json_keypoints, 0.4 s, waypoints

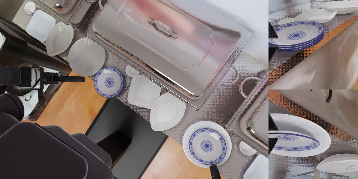R 173 -431 61, 60 61 -51, 36 37 86, 13. L 146 274 65, 51 -70 -50, -23 45 -86, 15. Camera 299 -114 862, -6 18 -98, 57 -80 -18
{"right": {"points": [100.9, -504.6, 122.8, 167.2, -437.5, 46.8, 179.1, -425.2, 75.2]}, "left": {"points": [84.5, 357.7, 125.8, 141.5, 281.8, 50.3, 149.8, 266.0, 80.7]}}

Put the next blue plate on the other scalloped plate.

{"right": {"points": [90.7, -492.4, 153.9, 156.4, -426.1, 76.6, 169.1, -413.3, 105.9]}, "left": {"points": [84.4, 357.5, 125.9, 141.6, 282.1, 50.0, 149.8, 265.6, 81.2]}}
